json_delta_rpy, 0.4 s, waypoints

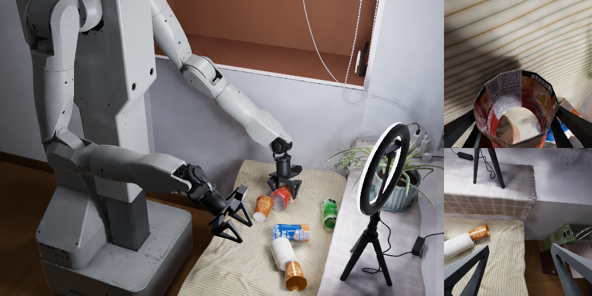R 605 -295 327, 81 -8 -59, 1 -99 15, 89. L 596 244 41, 22 -32 -92, 91 -27 31, 81. Base. Camera 933 -1278 1323, -31 77 -56, 93 37 0

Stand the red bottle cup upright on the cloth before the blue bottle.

{"right": {"position": {"x": 0.0, "y": 0.1, "z": 0.3}, "grip": 1.00}, "left": {"position": {"x": 1.6, "y": 5.6, "z": 3.8}, "rotation": {"roll": 0.0, "pitch": 0.3, "yaw": -0.5}, "grip": 0.84}, "base": {"forward": -0.1, "left": 0.1, "turn_left": 0.0}}
